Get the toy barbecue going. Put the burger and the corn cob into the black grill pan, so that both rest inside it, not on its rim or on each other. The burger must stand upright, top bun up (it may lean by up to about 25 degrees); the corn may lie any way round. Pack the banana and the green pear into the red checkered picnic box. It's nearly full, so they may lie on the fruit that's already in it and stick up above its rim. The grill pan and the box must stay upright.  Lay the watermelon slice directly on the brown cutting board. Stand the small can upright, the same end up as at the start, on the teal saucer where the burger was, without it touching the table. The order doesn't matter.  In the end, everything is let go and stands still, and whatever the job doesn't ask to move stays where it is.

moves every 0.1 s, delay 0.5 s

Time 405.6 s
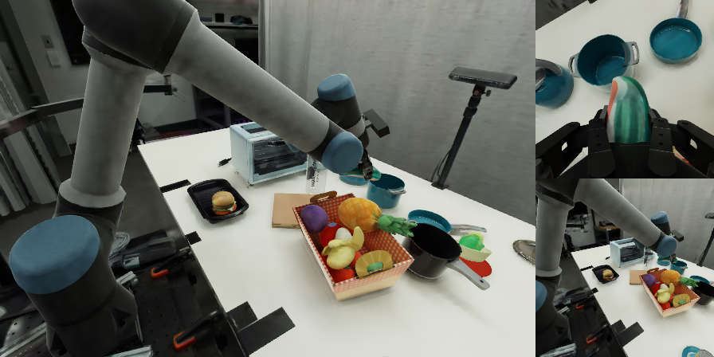C529 R568596420549584522508521403036

R482530504501505499490
R490521502
R495514501
R497509500
R499506500
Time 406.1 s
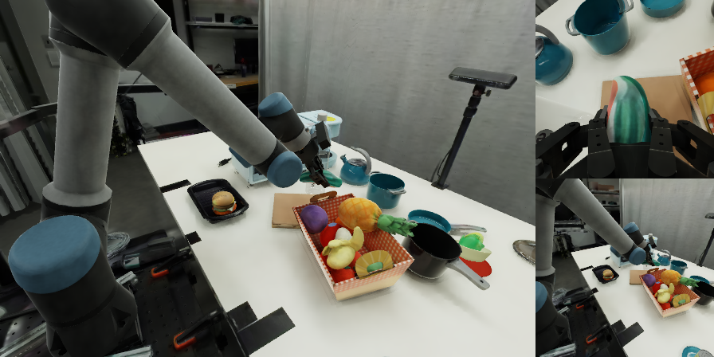C529 R545606425556581517494524403036

R499505499
R500503499
hold
hold
hold
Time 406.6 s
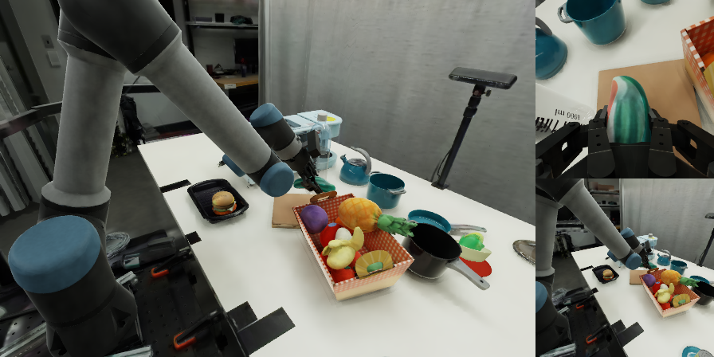C529 R543611426557581516492525403036

hold
hold
hold
R502509500
R503519501
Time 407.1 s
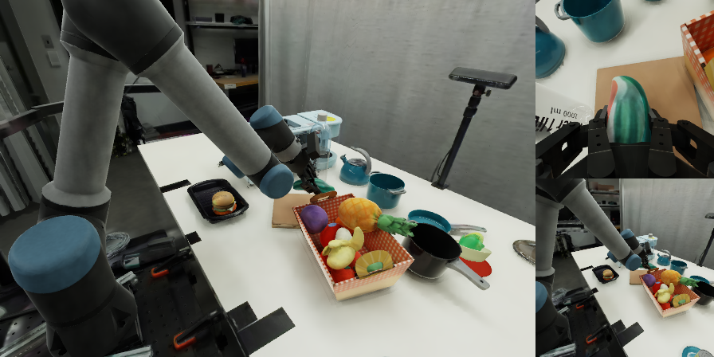C529 R543612425557581515492524403036

R503529501
R502535501
R501534500
R500530500
R500522500
R500514500
R499508500500500500534
R499505500500500500534
R499503500500500500534
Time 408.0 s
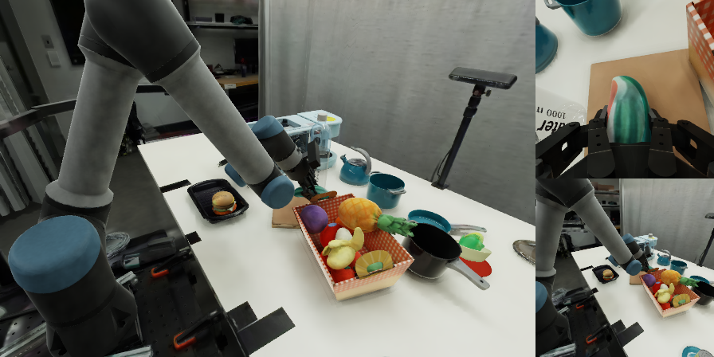C529 R543621426557581515492524403036

R499502500500500500534
R500501500500500500533
R500500500500500500517
hold
hold
